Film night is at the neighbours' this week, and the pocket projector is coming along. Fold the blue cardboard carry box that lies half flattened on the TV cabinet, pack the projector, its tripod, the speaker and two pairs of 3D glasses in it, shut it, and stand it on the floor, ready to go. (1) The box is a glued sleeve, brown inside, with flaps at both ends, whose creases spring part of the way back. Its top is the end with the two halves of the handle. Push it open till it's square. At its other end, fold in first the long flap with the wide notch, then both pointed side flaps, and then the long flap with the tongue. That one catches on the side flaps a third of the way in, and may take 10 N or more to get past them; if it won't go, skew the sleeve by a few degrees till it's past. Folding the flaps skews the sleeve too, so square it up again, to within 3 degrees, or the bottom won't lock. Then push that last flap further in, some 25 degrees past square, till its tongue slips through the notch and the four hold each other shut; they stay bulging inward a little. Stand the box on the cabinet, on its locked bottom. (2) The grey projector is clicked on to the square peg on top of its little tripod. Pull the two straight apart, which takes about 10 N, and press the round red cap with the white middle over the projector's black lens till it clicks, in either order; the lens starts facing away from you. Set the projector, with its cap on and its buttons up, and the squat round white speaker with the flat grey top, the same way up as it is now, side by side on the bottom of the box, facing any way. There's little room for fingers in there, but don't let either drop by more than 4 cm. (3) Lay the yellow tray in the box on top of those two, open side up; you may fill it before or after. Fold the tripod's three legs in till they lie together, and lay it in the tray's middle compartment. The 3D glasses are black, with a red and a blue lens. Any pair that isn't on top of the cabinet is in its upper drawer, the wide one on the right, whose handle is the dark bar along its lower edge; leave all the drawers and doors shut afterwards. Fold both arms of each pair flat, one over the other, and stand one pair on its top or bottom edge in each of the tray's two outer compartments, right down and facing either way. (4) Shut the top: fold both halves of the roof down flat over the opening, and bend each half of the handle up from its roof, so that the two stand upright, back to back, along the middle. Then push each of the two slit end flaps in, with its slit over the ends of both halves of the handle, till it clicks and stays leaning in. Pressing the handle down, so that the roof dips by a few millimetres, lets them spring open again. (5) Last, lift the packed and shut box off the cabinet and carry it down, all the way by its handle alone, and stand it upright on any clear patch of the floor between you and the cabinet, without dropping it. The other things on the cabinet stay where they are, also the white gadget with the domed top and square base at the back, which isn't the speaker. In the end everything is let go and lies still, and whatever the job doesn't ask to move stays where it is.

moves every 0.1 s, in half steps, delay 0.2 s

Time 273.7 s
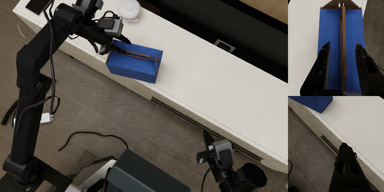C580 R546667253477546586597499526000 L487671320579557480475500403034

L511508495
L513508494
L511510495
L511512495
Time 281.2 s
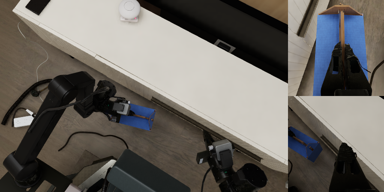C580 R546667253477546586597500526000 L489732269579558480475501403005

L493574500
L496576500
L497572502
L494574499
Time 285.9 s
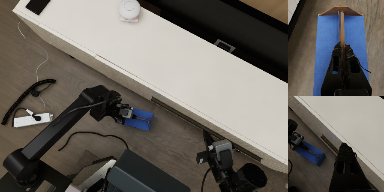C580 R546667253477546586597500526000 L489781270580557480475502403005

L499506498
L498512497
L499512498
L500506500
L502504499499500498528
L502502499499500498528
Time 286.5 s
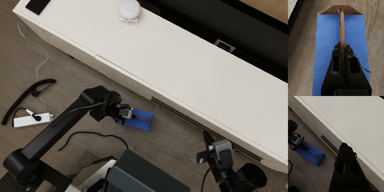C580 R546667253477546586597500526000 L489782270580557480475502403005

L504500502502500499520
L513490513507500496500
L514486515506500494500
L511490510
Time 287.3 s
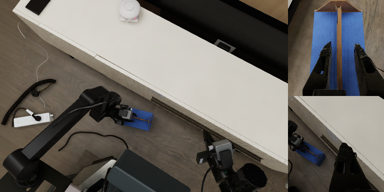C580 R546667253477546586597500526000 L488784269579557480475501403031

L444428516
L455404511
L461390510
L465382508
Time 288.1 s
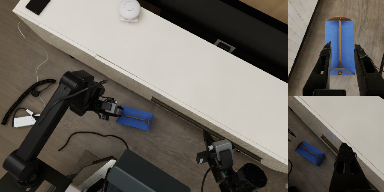C580 R546667253477546586597500526000 L474753273580556480475502403031

L493504493
L494504494
L494504494
L495504496
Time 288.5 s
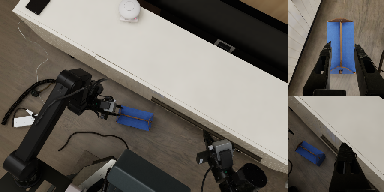C580 R546667253477546586597500526000 L473749274580556481475503403031

L496502498
hold
hold
hold
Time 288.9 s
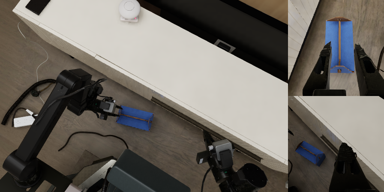C580 R546667253477546586597500526000 L473749273580557480475502403031

hold
hold
hold
hold
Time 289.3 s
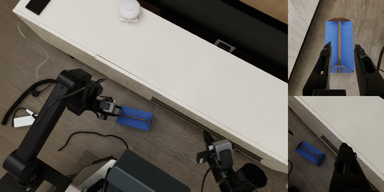C580 R546667253477546586597500526000 L473749273580557480475502403031

hold
hold
hold
hold
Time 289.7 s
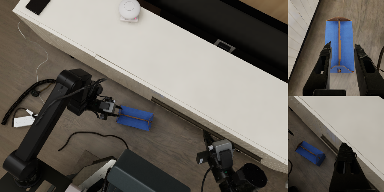C580 R546667253477546586597500526000 L473749273580557480475502403031

hold
hold
hold
hold
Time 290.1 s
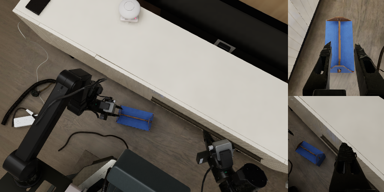C580 R546667253477546586597500526000 L473749273580557480475502403031

done
